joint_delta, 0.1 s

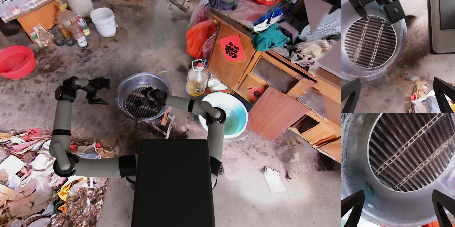R joints -91 13 -72 -93 6 36 -64, 461 139 489, 25 17 -95, 78 55 30, 84. L joints -75 92 -41 -97 40 2 -99, 369 342 675, 11 -51 -85, -99 -1 -12, 89. Camera -190 6 1505, 49 1 -87, 3 -100 1

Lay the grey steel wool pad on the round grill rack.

R497513495486506498486501 L500500500500500500500501
